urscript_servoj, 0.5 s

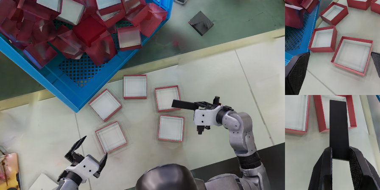R joints 5 -39 -18 -31 -17 14 68, 250 -197 93, 58 42 -70, 81 -28 51, 18. L joints 49 70 29 -42 -33 0 -25, 203 158 139, 65 -59 -48, -76 -54 -37, 81. Camera 105 34 964, 26 -7 -96, -26 -96 0
servoj([0.0790, -0.6779, -0.3179, -0.5329, -0.2884, 0.2482, 1.1876]) # right
rq_move(198) # right
servoj([0.8487, 1.2203, 0.5119, -0.7276, -0.5774, -0.0062, -0.4304]) # left
rq_move(2) # left

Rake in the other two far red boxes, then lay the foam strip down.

servoj([0.2110, -0.5200, -0.4703, -0.6166, -0.1709, 0.5087, 1.1994]) # right
rq_move(255) # right
rq_move(0) # left
